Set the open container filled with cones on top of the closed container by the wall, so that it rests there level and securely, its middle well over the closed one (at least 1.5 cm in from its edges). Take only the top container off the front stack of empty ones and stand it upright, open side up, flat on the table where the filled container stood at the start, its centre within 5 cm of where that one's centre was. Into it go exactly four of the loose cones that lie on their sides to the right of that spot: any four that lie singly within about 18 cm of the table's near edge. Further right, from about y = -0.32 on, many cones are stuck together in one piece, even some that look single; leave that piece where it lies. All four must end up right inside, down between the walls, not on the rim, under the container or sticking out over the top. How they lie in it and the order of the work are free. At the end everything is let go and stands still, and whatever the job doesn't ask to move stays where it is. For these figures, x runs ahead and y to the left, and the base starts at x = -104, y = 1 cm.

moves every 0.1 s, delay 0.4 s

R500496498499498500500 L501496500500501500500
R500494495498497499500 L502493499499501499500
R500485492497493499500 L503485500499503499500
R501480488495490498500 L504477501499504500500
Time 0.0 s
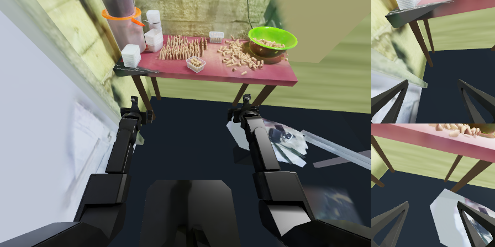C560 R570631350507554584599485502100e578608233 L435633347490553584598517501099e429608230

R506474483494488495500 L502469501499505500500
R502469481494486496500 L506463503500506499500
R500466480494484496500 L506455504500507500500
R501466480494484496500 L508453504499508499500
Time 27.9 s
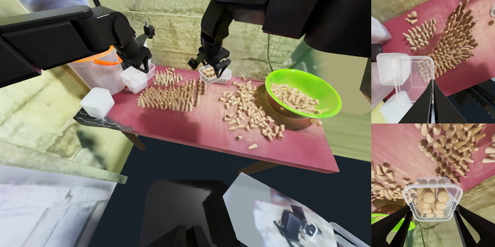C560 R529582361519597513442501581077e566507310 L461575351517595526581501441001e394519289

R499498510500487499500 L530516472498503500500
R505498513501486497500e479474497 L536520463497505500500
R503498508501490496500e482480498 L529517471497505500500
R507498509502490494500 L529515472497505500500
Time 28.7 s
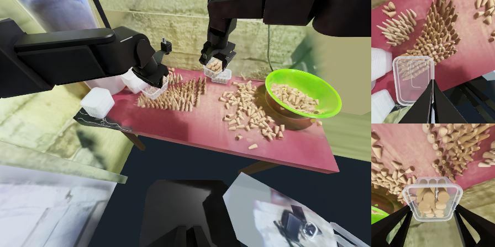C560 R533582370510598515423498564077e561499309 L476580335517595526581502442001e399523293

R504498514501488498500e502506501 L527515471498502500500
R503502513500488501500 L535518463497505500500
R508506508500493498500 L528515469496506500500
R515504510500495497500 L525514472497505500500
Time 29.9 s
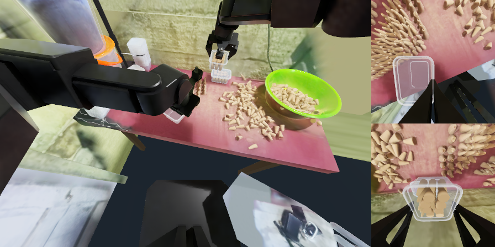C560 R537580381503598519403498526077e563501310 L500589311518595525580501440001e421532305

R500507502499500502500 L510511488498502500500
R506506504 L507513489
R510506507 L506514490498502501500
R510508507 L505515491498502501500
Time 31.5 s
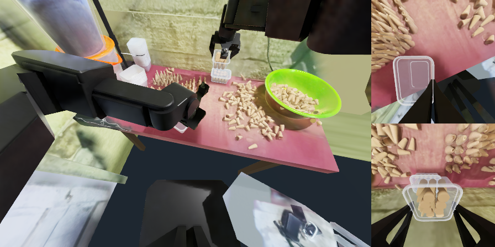C560 R542583387504598520403499523077e564507311 L504596306518596523578501437001e427538306

hold
hold
R501506502 L500503500
R503512503 L500506500
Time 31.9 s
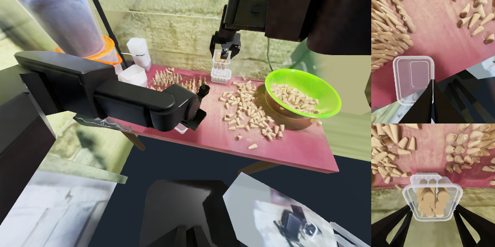C560 R542583387505598520403500523077e564508311 L505597305518596523578501437001e427538306

R506520504 L500510499
R505522504 L500510500
R502516504 L499507501
R497512503 L499508501
R495510502 L499509501
R495506502 L498508500
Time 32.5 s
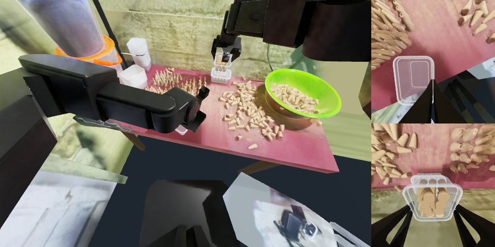C560 R546588388504598520403500524077e564511311 L505599305518596523578500437001e427540306

R496508500 L498506501
R495507500 L499504502
R494508500 L498505501
R494506500 L499504501
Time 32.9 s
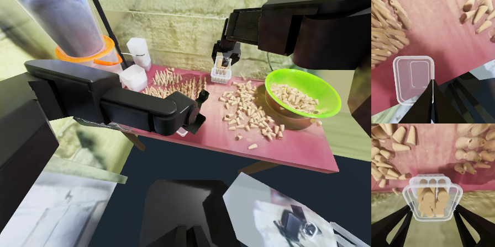C560 R547593389504598520403500524077e562515311 L505603305518596523578500437001e427542305

R494506500 L499502502
R494505500 L498502502
R495505500 L499502501
R494503500 L498502501
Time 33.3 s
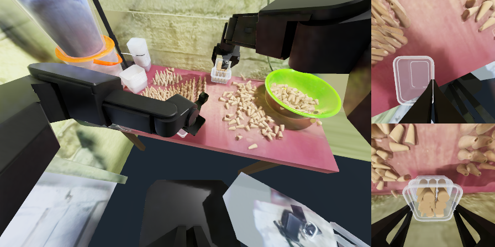C560 R547596389505598519403500524077e562518312 L505605305518596522578500437001e427544305

R494501500 L498501501
R494501499 L498501501
R493501499 L498501501
R493501499500498499524 L498501501500499500519
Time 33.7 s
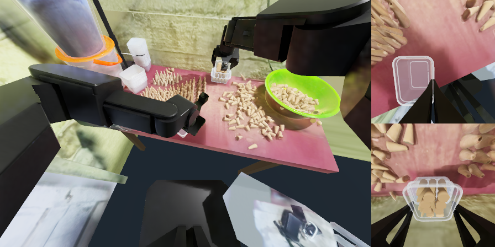C560 R547598389505598520403500525077e561519312 L505605305518596523578500437001e427544305

R494501499500498499524 L498501501500499500519
R496501499500499500516 L498500500500500500512
L498499501
hold
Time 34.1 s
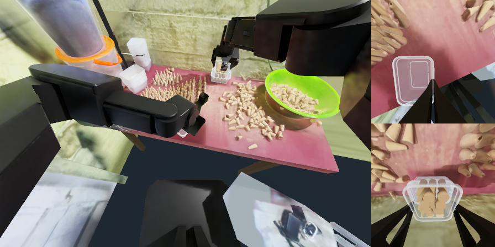C560 R547598389505598520403500524084e561519312 L505606305518596523578500437007e427544305

L499498501
L499498501
L499498501
L499498501
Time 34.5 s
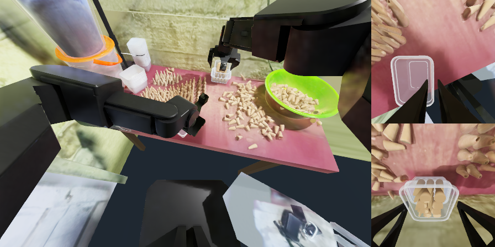C560 R546598389505598520403500523100e560519312 L505606305518596522577500437019e427545304

L499498501
L499499501
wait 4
R499492500 L500495500
R500483500 L500490500
R499473500 L501481501
R503462503 L502473502
R509468494502503503500 L500468506
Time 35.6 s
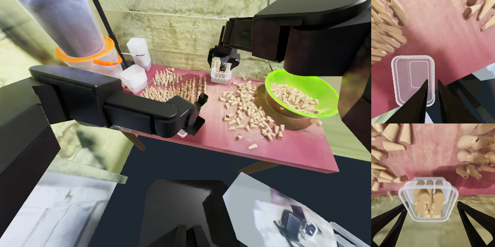C560 R545598389505598520403500523100e560518312 L505606305518596522578500437019e427544304

R511479485501506506500 L497466508501500498500
R510493470499508510500 L490471516503498498500
R508497466500509511500 L487477521505498497500
R503498468500505510500 L487486518503498498500
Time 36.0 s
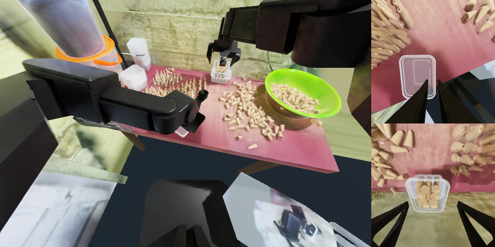C560 R544588388506598521403500524100e566513311 L504599306517596522578500437019e426540305

R503499468500506510500 L486487519503498498500
R503502464500508511500 L486486523504498498500
R505504465500507510500e547521480 L485487524504496498500
R508503465500507510500e546524477 L484487525504496498500
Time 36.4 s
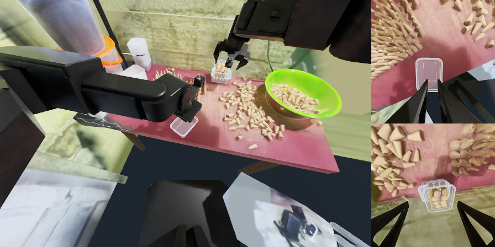C560 R549587377496597522408488537100e583511307 L499591312519595526579500439019e420534304

R505501465501508511500 L485487524503497498500
R506501465500507511500 L484487525503496498500e483497490
R508502465499507510495 L484487527504496498500e484498490
R509501465499509509495 L485489525504496497500
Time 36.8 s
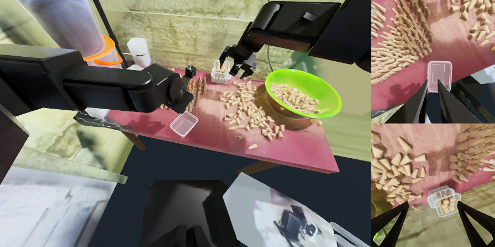C560 R552589366489596524414478546100e598515301 L495588318522593530580501440019e413532301

R508501466500509508495 L484493522502496498500
R509501466497509505495 L484493522502496498500
R510502464494510502495e517516479 L484491523503496498500
R508500468494510502495e514511482 L483491523502496498500
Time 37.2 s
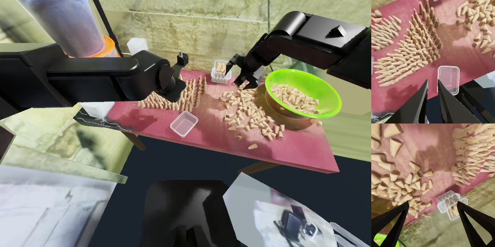C560 R554591351478594526425467558095e613527290 L489583327524590536581501442019e406530297

R514501469494510500495 L484490523502496498500
R515504468493511500495 L484488525503496498500
R515505467493511500495 L484487525504496498500
R516505467493511499495e519478482 L483486525504496498500
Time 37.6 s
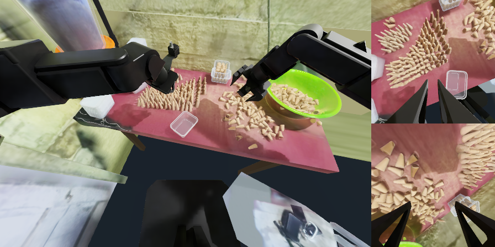C560 R557592337478595522435469570088e621536281 L484580334525589539583501444019e401529294

R518506464493510498495e519474482 L484487523503496498500
R518504464493509497495 L484486524503496498500
R510501478496505499495 L489489517502497499500
R509502478496505499495 L490490515502497499500e496501497
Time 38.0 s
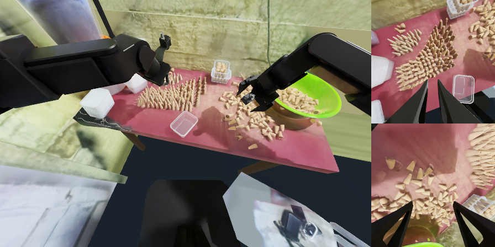C560 R560595323478597515448476582080e626537274 L478578342527586543584501446019e397528291

R509502472495509500495 L492490514502498498500e496502496
R514505461492510499495 L489491517503497498500
R511504473494506499495 L490501509
R509505474495505500495 L493501507
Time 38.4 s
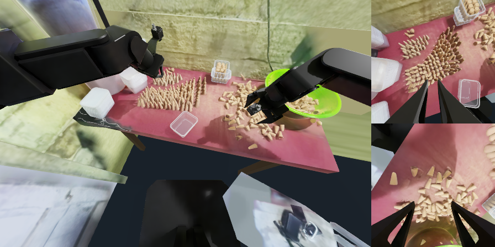C560 R563596313482598510457483588072e632531268 L475574348527585546586501448019e395527290

R508504473495508500495 L495500507500499498500
R512506467493508499495 L493499509
R509504474494506499495 L494500506
R506505481496505500495 L496501504
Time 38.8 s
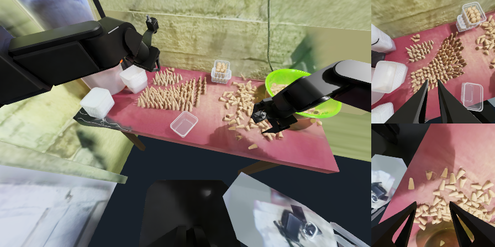C560 R566598303482598505467489594064e636529262 L472572352527583549586502450019e394527289

R505506485497504500495 L498501503
R506507486497503500495 L498500503
R505506490498503500495 L498500502500498499500
R505505491498503499495 L498500502
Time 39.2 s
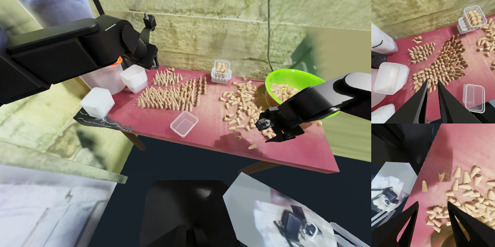C560 R569600293483599500475496597057e638528257 L470571354528582550587501450019e393527288

R505503494499501499495
R504504497500500500495
R504506499500501499495 L499501501
R504507499500501499495
